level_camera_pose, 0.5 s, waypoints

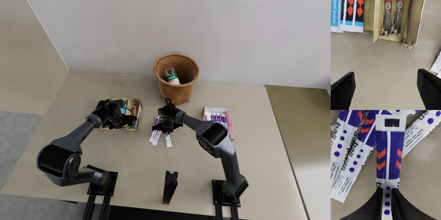R 32 869 432, 0 100 0, 99 0 16, 8. L -195 781 427, 7 97 21, 98 -10 14, 69. Camera 926, 2 83 56, 100 -3 0
R508717358500600500599500516008 L451695357507597521598490514069

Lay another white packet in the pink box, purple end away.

R508708359500600502599500516000 L451695357507597522598490514070
